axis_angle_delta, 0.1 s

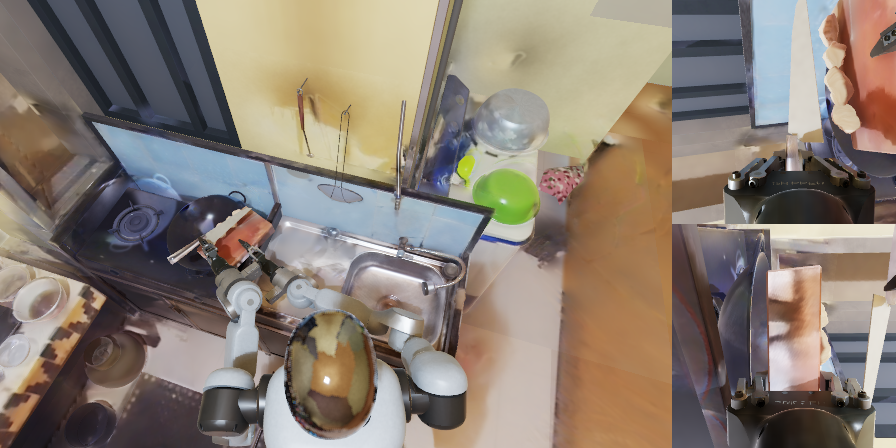R 565 316 291, 68 74 -2, 2 1 100, 56. L 513 412 427, 79 58 -19, -20 -5 -98, 16. Camera -122 -12 1498, 53 -1 -85, -4 -100 -2

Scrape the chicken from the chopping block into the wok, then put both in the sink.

right position: 0.0 0.4 1.4; rotation: 0.65 -0.76 0.09 1.4; gripper: 1.5
left position: 0.0 0.0 0.0; rotation: 0.33 -0.89 0.30 0.2; gripper: 0.0
